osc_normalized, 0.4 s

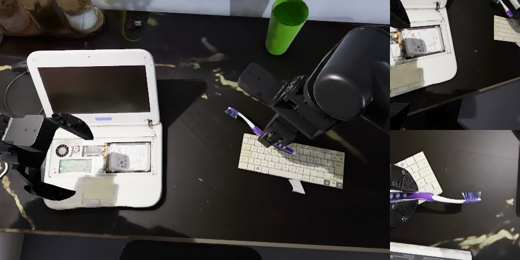R 405 -166 57, 8 12 -99, 82 -58 0, 12. L 296 220 134, -9 -53 -84, -99 16 1, 105. Camera 153 -10 814, 32 2 -95, 5 -100 0

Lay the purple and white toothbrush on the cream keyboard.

[-0.191, -0.373, -0.061, 0.003, 0.001, 0.349, 1.00, 0.000, 0.000, 0.000, 0.000, 0.000, 0.000, -0.99]
